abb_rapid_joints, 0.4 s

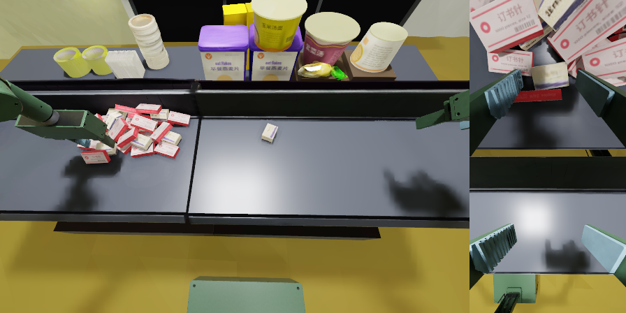R joints 165 -59 -110 -91 49 132 25, 624 -408 191, 37 0 -93, -1 -100 0, 86. L joints -140 -51 135 -99 -54 102 -41, 654 458 50, 18 1 -98, -1 -100 -1, 70. Torso joints 572. Base. Head 14 41. Camera 366 32 520, 46 3 -89, 2 -100 -2
T_ROB_R: MoveAbsJ [165.3,-58.6,-109.9,-91.5,49.3,131.7,24.6], vmax, fine, tool0;
T_ROB_R: g_MoveTo 85.8;
T_ROB_L: MoveAbsJ [-140.2,-51.3,135.4,-98.8,-53.6,102.1,-40.6], vmax, fine, tool0;
T_ROB_L: g_MoveTo 70.5;
Set_torso [572.0];
Set_base [0.0,0.0,0.0];
Set_head [14.0,40.8];

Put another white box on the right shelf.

T_ROB_L: MoveAbsJ [-139.5,-51.3,135.5,-98.5,-53.1,101.4,-40.4], vmax, fine, tool0;
T_ROB_L: g_MoveTo 69.9;
Set_head [13.9,40.8];
